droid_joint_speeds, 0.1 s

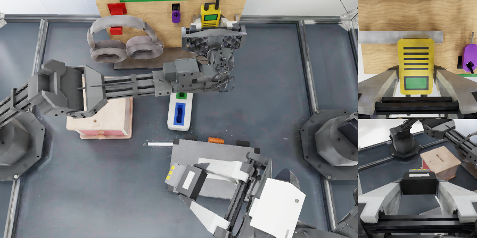R joints 40 -4 12 -72 65 90, -131 -36 348, 41 84 -35, 90 -44 0, 46. L joints 9 52 -48 75 84 86, 288 -93 208, 95 5 -30, -5 100 0, 46. Camera -163 -9 792, 30 -1 -96, 0 -100 1

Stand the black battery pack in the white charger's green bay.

[0.00, 0.00, 0.00, 0.00, 0.00, 0.00, 0.52, 0.00, -0.01, 0.02, 0.00, 0.00, -0.01, 0.51]
